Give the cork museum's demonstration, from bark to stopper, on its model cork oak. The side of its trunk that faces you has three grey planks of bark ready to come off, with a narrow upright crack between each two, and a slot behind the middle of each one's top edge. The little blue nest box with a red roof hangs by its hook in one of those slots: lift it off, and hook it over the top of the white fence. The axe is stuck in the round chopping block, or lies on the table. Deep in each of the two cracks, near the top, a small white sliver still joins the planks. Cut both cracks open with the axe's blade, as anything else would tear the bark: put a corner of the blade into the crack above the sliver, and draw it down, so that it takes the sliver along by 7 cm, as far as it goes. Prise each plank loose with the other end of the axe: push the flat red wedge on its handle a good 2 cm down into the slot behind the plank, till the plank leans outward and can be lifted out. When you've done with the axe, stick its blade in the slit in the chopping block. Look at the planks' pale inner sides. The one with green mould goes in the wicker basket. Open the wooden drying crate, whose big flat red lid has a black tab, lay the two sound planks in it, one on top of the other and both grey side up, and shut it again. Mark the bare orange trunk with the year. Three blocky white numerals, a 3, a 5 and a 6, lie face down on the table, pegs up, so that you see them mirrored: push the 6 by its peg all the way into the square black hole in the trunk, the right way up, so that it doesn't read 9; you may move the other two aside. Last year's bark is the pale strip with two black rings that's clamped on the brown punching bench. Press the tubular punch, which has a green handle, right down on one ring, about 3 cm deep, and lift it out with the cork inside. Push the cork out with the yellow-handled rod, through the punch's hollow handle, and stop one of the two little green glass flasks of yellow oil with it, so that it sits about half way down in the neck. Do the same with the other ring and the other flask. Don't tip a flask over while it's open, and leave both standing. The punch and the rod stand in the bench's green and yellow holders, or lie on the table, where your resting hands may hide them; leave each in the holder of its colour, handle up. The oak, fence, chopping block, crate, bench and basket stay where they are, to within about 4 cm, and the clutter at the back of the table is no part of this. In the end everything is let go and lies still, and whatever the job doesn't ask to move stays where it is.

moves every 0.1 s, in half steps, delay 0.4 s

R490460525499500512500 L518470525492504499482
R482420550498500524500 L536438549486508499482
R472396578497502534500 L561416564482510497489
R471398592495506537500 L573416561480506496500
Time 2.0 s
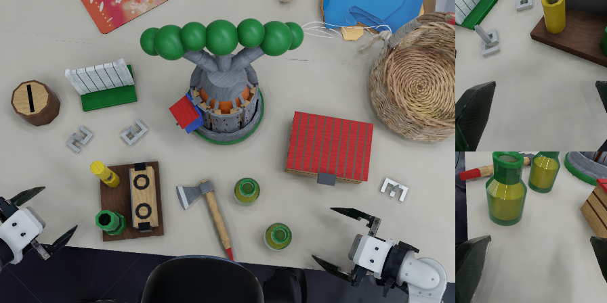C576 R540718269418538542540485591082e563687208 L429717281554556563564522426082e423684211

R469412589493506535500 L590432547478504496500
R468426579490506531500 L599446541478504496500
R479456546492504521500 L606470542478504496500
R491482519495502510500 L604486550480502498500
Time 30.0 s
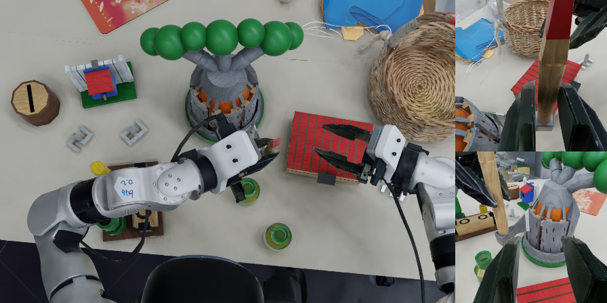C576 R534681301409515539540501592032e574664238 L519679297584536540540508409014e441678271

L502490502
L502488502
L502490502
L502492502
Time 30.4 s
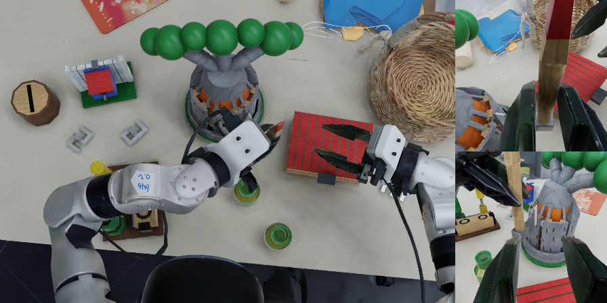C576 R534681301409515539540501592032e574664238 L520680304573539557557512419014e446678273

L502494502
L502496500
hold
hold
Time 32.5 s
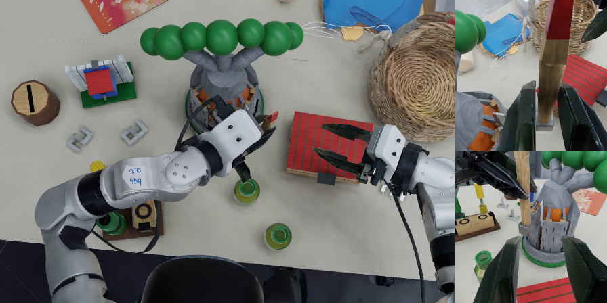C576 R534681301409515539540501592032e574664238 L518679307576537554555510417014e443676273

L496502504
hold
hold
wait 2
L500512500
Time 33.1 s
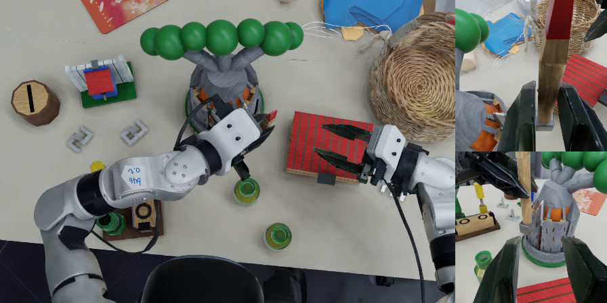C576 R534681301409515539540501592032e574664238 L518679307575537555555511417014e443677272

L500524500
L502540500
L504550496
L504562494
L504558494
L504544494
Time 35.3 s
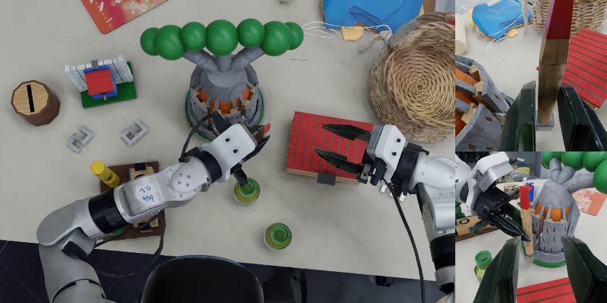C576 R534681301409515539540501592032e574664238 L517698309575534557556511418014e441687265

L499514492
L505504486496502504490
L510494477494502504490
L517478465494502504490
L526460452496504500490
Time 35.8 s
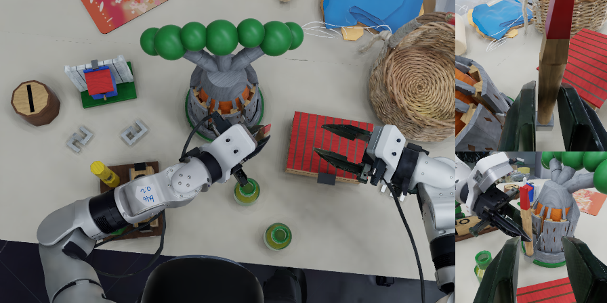C576 R534681301409515539540501592032e574664238 L517698309575534557557512418014e441687265

L487448439503502510490
L443432436511498515490
L402462455520500531490
L394492476529504536490
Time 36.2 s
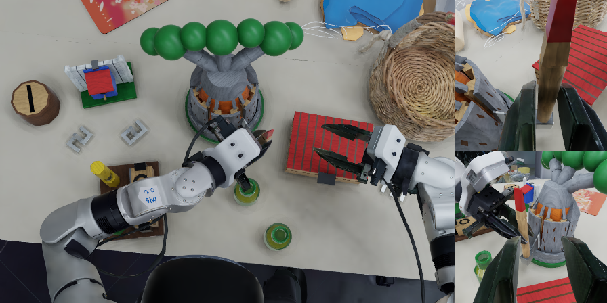C576 R534681301409515539540501592032e574664238 L519698305573539556556511418014e441686266

L401516520551506536490
L419520546571514533490
L450496548590520527490
L470480530598526527490
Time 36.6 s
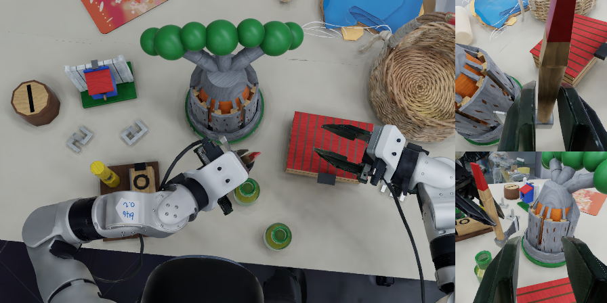C576 R534681301409515539540501592032e574664238 L510692297568545558555520419014e437682266

R472500500480490506505 L492464503598530527490
R444498500461482513505 L497460488596528529490
R411500497439470519500 L504450478594528529490
R399508492425466520500 L504448474593528531490
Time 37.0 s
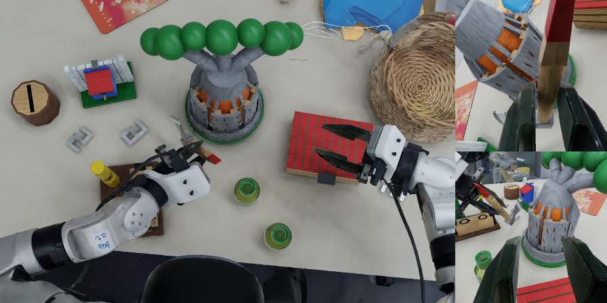C576 R534681301409515539540501592032e574664238 L491699303560537571541562433014e422677253

R391508488417464520500 L502446470593528531490
R391506486415466519500 L499446466591528533490
R388502482413466519500 L499446464587528532490
R388496482415466517500 L499448464583528532490
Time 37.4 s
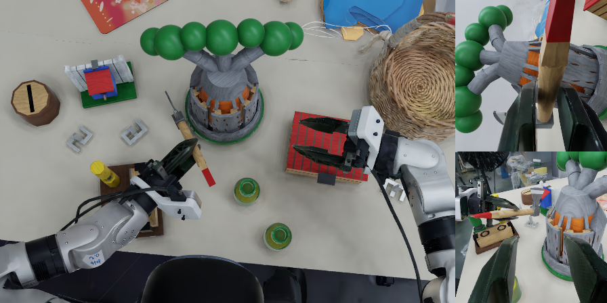C576 R525679302405515528530517594037e572664243 L490694303566512574522592466014e419674249

R404496483427472514500 L500454470570524527490
R423494484439478511500 L500460474560520524490
R457496489464488507500 L501472484537512513490
R479496494484494503500 L501480492518508505490
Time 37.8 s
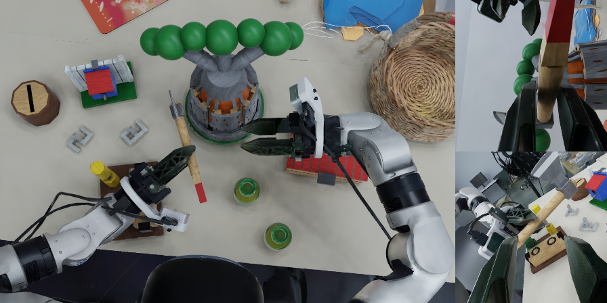C576 R502678300400508497503565576037e562666259 L489685298578488561498598521014e417669247

R494498498 L502488498508504499490
R494498496 L500490498e498504494
R494498496 L500490498
R494496494 L502490498
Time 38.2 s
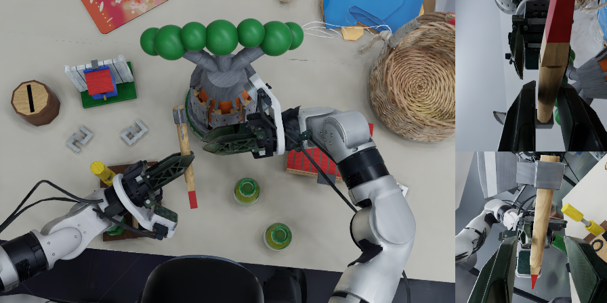C576 R491678298401498485491585552037e552667267 L488680295586483548490587549014e417666246

R494496496 L502492500
R496498496
hold
hold
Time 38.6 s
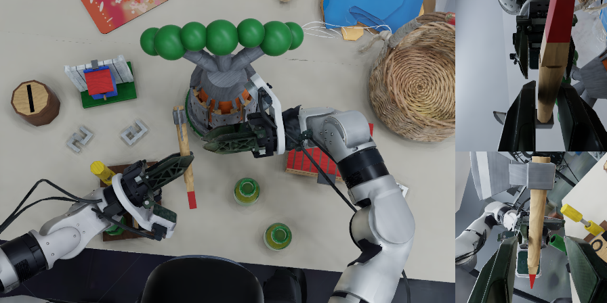C576 R491678298401498486491586551037e552667267 L488680295586481547491586551014e417666246

hold
hold
R486498499
R474496498
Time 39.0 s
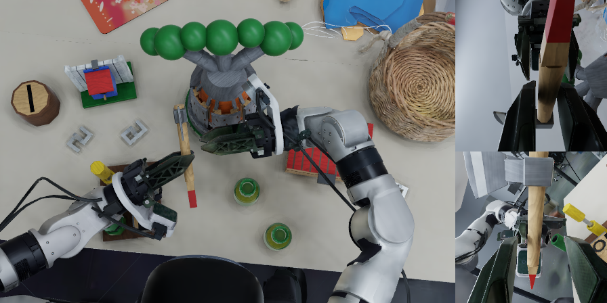C576 R490677298401498485490586551037e552667267 L489679295587481546491585552014e417666246

R468494496
R478492498
R482492499500502502500
R484492499e492518499
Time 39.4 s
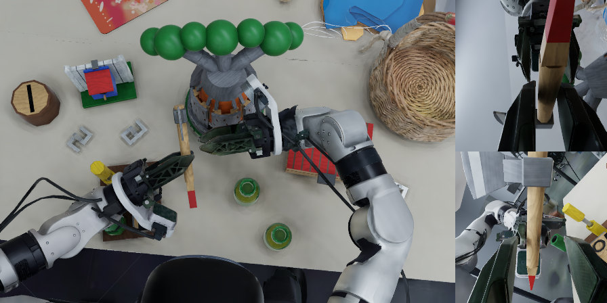C576 R490678297401499485491586551037e551667267 L488679294587481546491585552014e417666246

R482492497e490522499
R484496499
R486496501
R486500499502502500500
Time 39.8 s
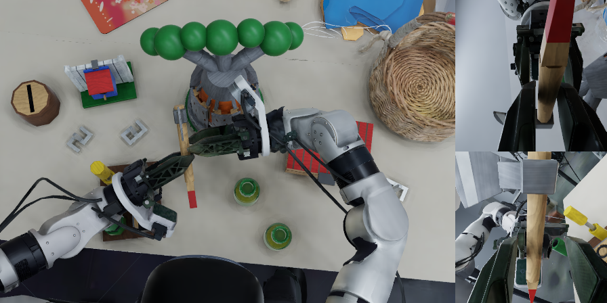C576 R485677297401499485491586550037e550668267 L488679294587481546491585552014e417666246

R490498499
R494496500
R498496500
R498496500500502502469
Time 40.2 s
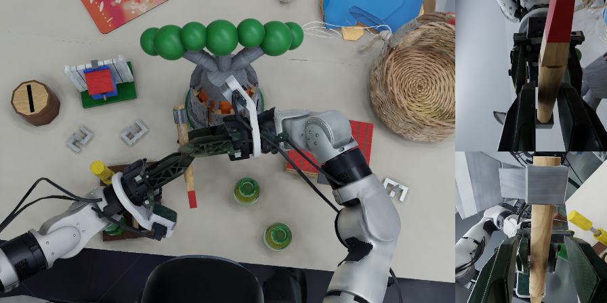C576 R482677297401498485491586550037e548670268 L488679294586481546491585552014e417666246

R500496502500502502469
R500498502500500502481
R500500496498498502493
R500500498498498502493
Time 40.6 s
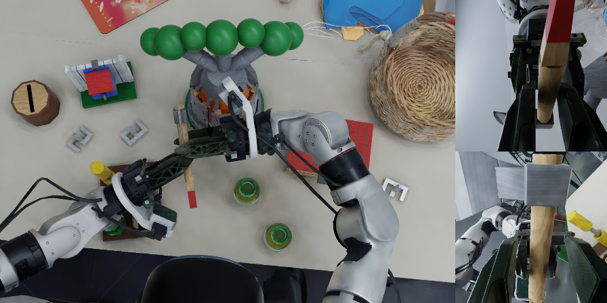C576 R481677296401499486491586551031e548671268 L488679294586481546491585552014e417666246

R500500498500498500493
hold
hold
hold
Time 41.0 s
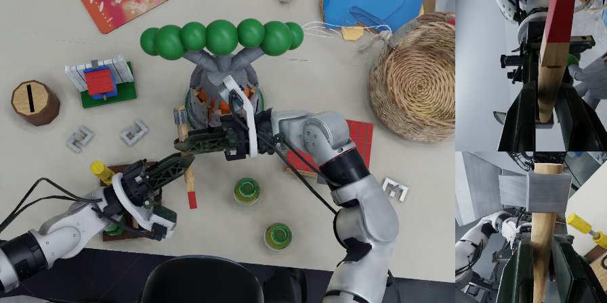C576 R481676297401498487491585551014e548671268 L489679294587481546491585551014e417666246

hold
L500498502500500500520
L500498500500500500520
L500500500500500500515
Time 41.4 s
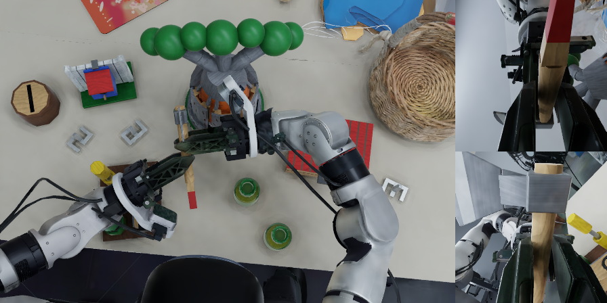C576 R481676297401498486491586551014e548671268 L489679294587481546491585551014e417666246

hold
hold
hold
hold
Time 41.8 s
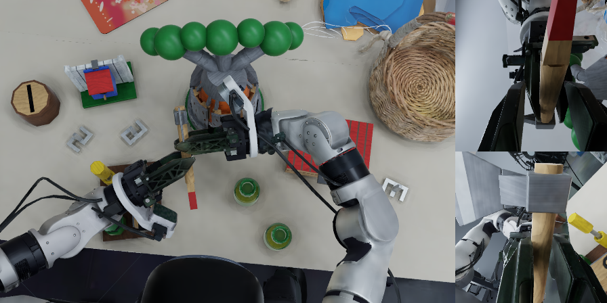C576 R481676297401497486490586551014e548671268 L489679294587481546492585552031e417666246

L471508486
L444514472
R515496509522502500490 L454512473
R532490520546504500490 L483502485
R541484533570506503490 L500502494
R539480543582506502490 L500506494
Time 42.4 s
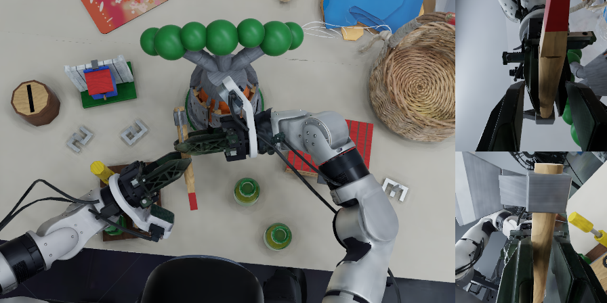C576 R481677296401498485491586550014e548671268 L486680293586481547490584553032e416665245

R534478548588506501490 L500506496
R532478550590506501490 L500506496
R534478550592508501490 L500506496
R534478552592508501490 L500504498
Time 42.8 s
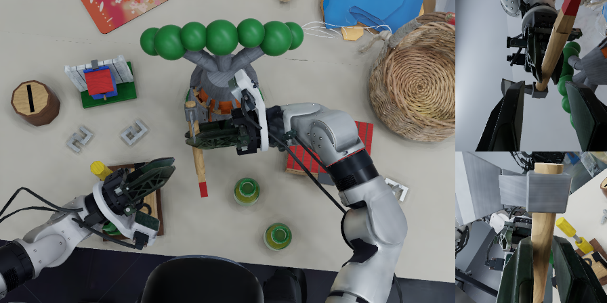C576 R485675300401501487492570571014e550670267 L482680291586480546491584554032e415660242

R529478544580506502490
R527480540566504501490
R520488525540504501490
R513494515520504500490
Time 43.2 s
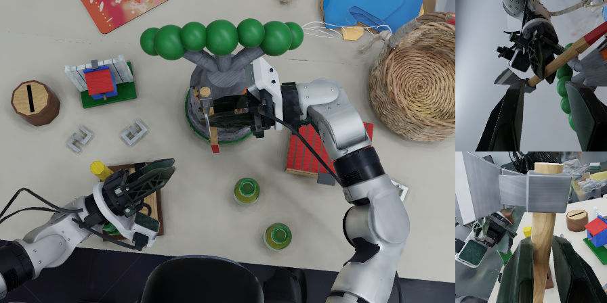C576 R491672308400506492494525597014e550668267 L482680291586480546491585553032e415661242

R508496505508502499490
R506498506
R502496504
R502496502
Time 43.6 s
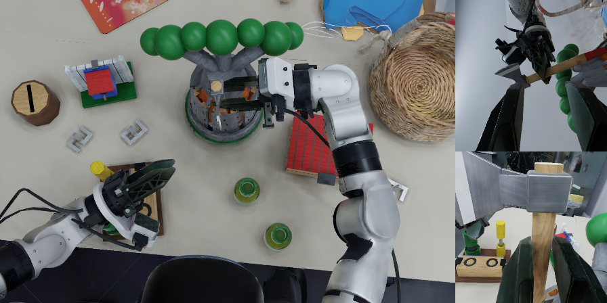C576 R494670313400507495495491599014e547667269 L482680291587480546491585552032e415660242

R502496502
hold
hold
hold
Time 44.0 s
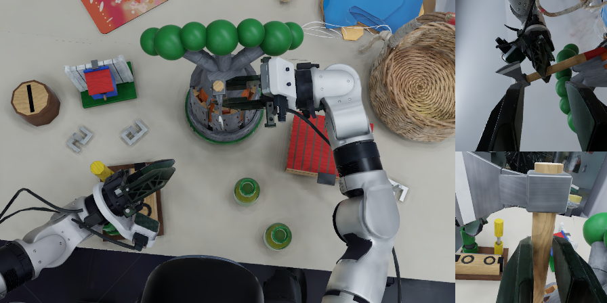C576 R494670313400508496495489599014e547667269 L482680291587480546491585552032e415660242

hold
hold
R498506502 L538502523487494489500
R496514502502500500490 L574504547474488480500
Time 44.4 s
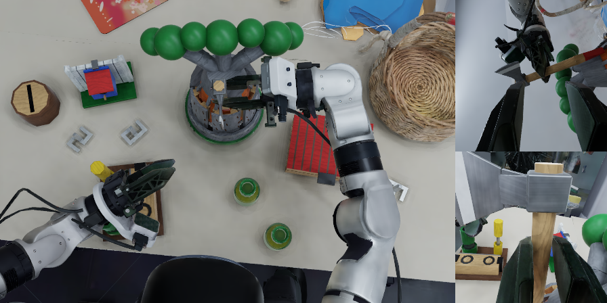C576 R494670314400507496495489599014e547667269 L482680291587480546491585552032e415660242

R496520502 L587498562456484469500
R496522500 L573498567443480468500
R500528500 L536494557429482467500
R500534500 L509486545423486468500
R500538498 L481480538419490468500
R500542498 L474474530421494464500
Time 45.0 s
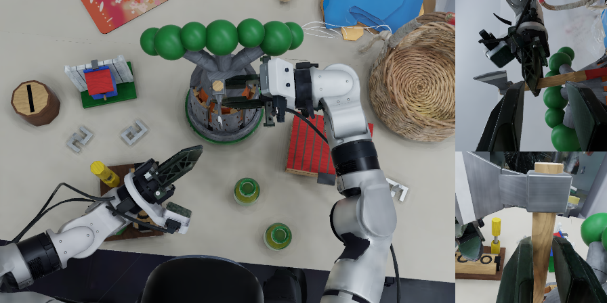C576 R494671314400507497496487599014e546668269 L493681299580479556500593535032e419673248

R500530498 L466476525421496460500e489486487
R498520498 L465480519423496458500e489492485
R500492498 L461480517424496456500
R500468496 L455482517426494455500
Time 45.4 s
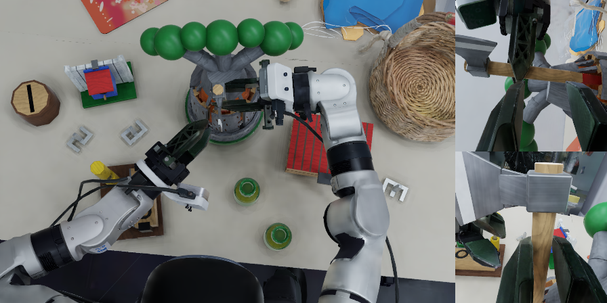C576 R494675314400507497496487599014e544670269 L494681307571495571516598490032e421677251

R498450496 L451490510424492454500
R496442494 L452492504426490453500
R476464496492520507490 L452494498428488453500
R458488495489542513490 L453494494430486453500
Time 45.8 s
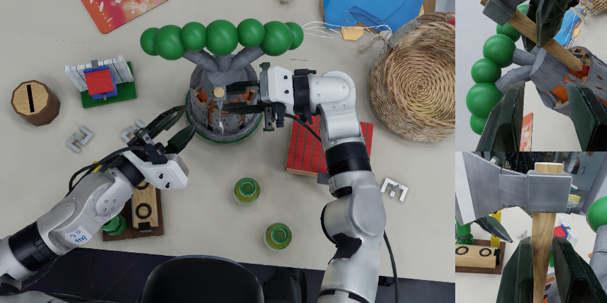C576 R495676314400507497496486599014e544670269 L487681310569515571539575447032e419674248

R448498502491558515490 L461492491441488460500
R447492516493566515490 L469488490451490466500
R466488533497574512490 L482486495474494480500
R481492542499578510490 L492486501491496489500
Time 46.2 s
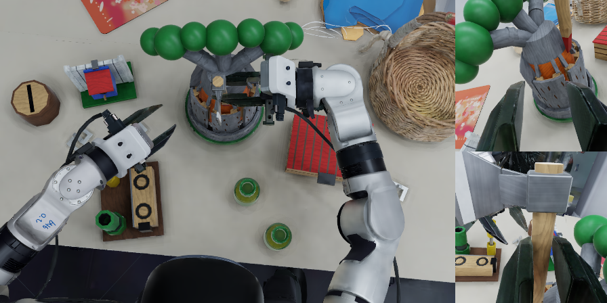C576 R494669315400507505504488599014e549668268 L478682310570529566558531425032e417670244

R493494539499578508490 L498486504e502508502
R499496534498578506490 L498490502
R504498526498566504490 L498492504
R507502517498556502490 L498490504
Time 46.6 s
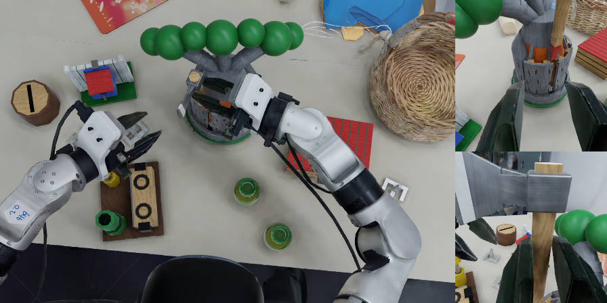C576 R486670319411503545545493589014e555674262 L473682308571534561565500424032e415667242

R507504510498532500490 L498494502
R502502502500514498490 L498496502
hold
hold
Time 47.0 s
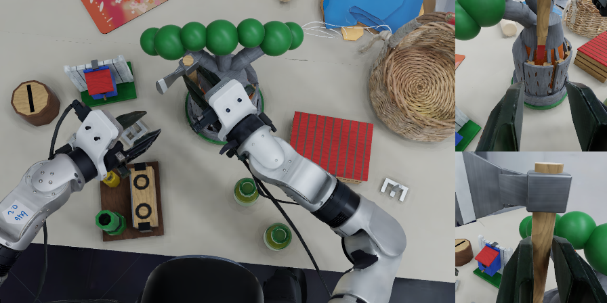C576 R485669325438501578578496562014e552678263 L473682308572533562565499424032e415668241

hold
hold
hold
hold
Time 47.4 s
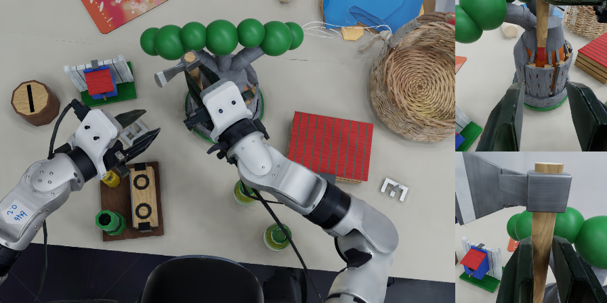C576 R486669326446502584584496554014e550678263 L473681309571532562566500425032e415668241

hold
hold
hold
R502510500502502502490
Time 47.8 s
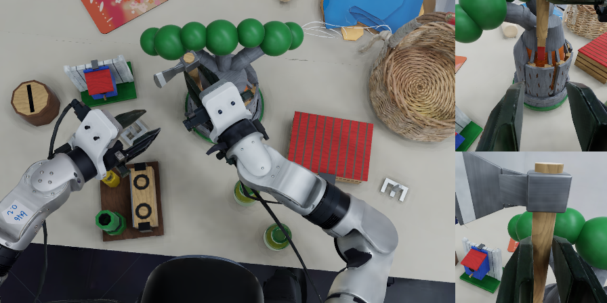C576 R486669326446502584584496554014e549679263 L473681309571533562566500425032e415668241

R502516500504504502490
R502518500
R502516500
R502520502
R498520500
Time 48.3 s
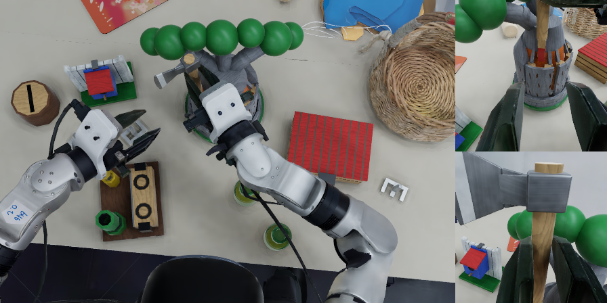C576 R486670325446502584584496554014e549679263 L473681309571533562566500425032e415668241

R498520502
R498516500
R500516500
R498516500
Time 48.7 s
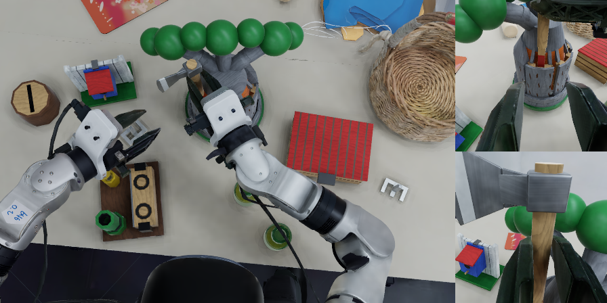C576 R487673325448500586585496552014e549682262 L473681309571532562566500425032e415668241

R498520500
R498516500
R500510498
R500508498
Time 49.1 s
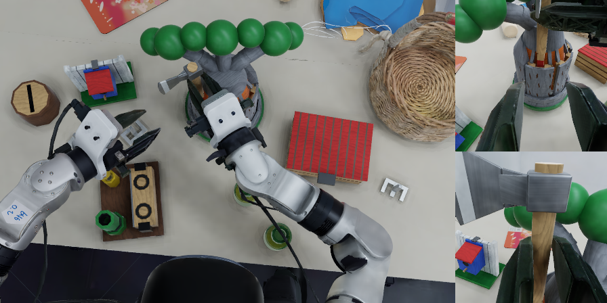C576 R487676326448499586586496552014e549683261 L473681309571532562566500425032e415668241

R500506498
R498506498
R498506498
R500506498
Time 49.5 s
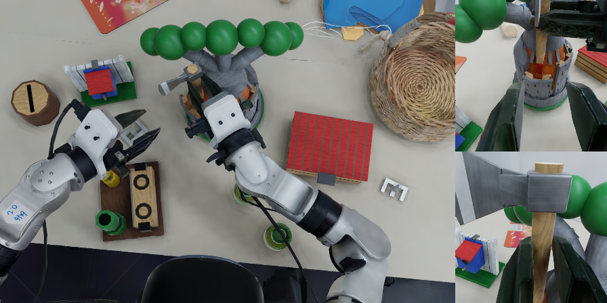C576 R487678326448499586586496551014e549684260 L473681309571532562566500425032e415668241

R500506500
R500504500
hold
hold
R500480500
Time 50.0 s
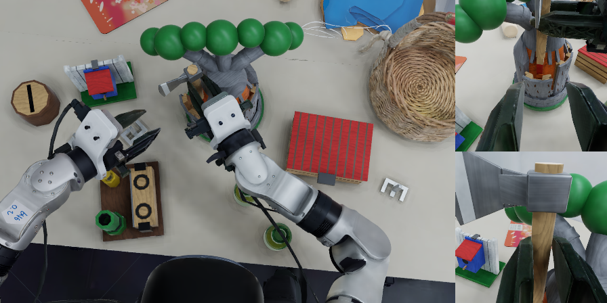C576 R487678326448499586585496552014e549684260 L473681309571532562566500425032e415668241

R500458500
R500438500
R500428502
R495446492500482504490
R493464483500464504490
R496476474502442504490
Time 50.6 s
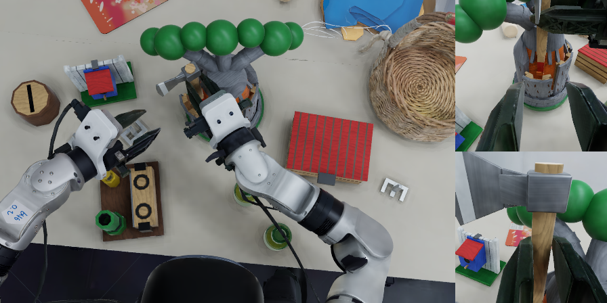C576 R486677325447500585585494553014e549683261 L473681309571532562566500425032e415668241

R498476470502430504490
R512476469504424504490
R517474465504422502490
R530476468508422499490
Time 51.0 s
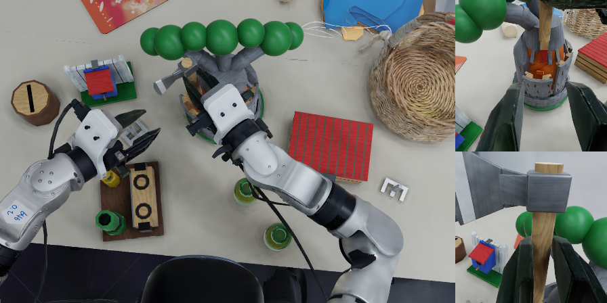C576 R485670323436503576576494564014e552678263 L473681309571532562566500425032e415668241

R540484471508424497490
R547502484512436493490
R549516490511446491490
R536512499510470495490
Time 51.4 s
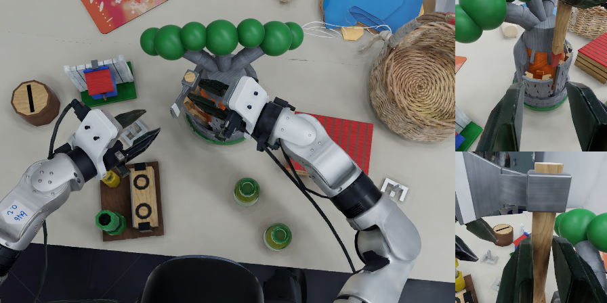C576 R485670318410504544544495590014e556674262 L473681309571532562566500425032e415668241

R522504504506488498490
R508494503
R500488502
R498488502
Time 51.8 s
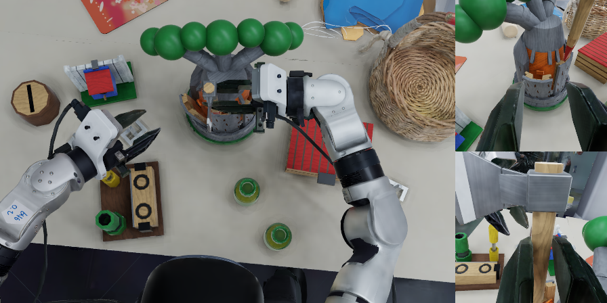C576 R492670313400506500500489599014e550670267 L473681309571532562566500425032e415668241

R498486502
R498488502
R500492502
R500496500
